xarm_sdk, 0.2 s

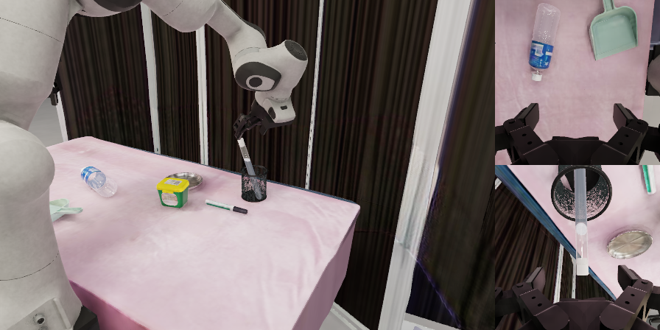R 675 -276 206, 23 56 -80, -93 38 0, 85. L 321 263 295, -4 0 -100, -100 -4 4, 85. Camera -195 -852 521, 77 52 -37, 56 -83 0
right.set_servo_cartesian([674.9, -276.1, 206.2, -179.9, 37.2, -112.2])
right.set_gripper_position(846)
left.set_servo_cartesian([320.6, 263.0, 295.4, 177.6, 0.0, -87.9])
left.set_gripper_position(849)

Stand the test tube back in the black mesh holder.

right.set_servo_cartesian([668.5, -284.9, 253.8, -180.6, 35.9, -113.1])
